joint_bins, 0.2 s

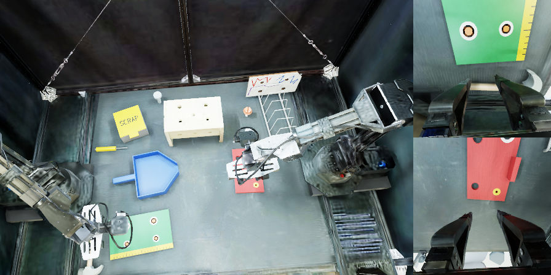R joints 5 -4 31 1 62 92, -38 -167 103, -1 -1 -100, 7 -100 1, 40. L joints -47 -10 54 0 47 -52, -158 328 40, 0 1 -100, -100 -9 -1, 39. Camera -287 -20 983, 42 -2 -91, -9 -100 -2

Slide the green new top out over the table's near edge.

128 128 128 128 128 128 175 129 134 129 128 121 127 255
